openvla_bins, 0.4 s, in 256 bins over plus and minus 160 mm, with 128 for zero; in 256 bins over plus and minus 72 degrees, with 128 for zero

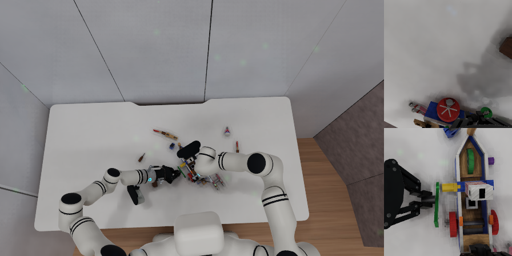R 41 213 1284, 0 34 94, 84 -51 18, 14. L -67 202 1315, 73 4 69, -51 -64 57, 13. Camera 1350, 0 -34 -94

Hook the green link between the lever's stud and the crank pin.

128 128 128 128 128 128 0 131 126 129 128 126 129 0
